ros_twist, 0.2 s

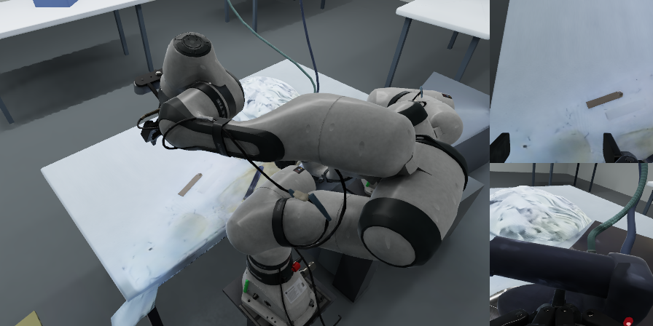R 395 -215 71, 57 -72 -39, -72 -67 18, 0. L 350 353 387, 49 1 -87, -2 -100 -2, 89. Camera -326 682 950, 55 -49 -68, -67 -74 0

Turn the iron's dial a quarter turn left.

right_twist: {linear: {x: -0.004, y: -0.046, z: 0.008}, angular: {x: 0.00, y: -0.02, z: 0.00}}
right_gripper: {position: 0.000}
left_twist: {linear: {x: 0.000, y: 0.000, z: 0.000}, angular: {x: 0.00, y: 0.00, z: 0.00}}
left_gripper: {position: 0.089}
